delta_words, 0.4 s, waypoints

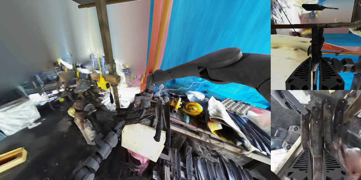R 41 538 496, -25 96 -8, -28 0 96, 46. L -94 543 405, 45 7 89, 3 -100 6, 28. Base. Camera 563, 0 50 87, 100 0 0

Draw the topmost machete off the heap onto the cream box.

R away 2 tipaway 0 close 7 L right 1 down 1 away 1 cw 1 close 5 B500500500
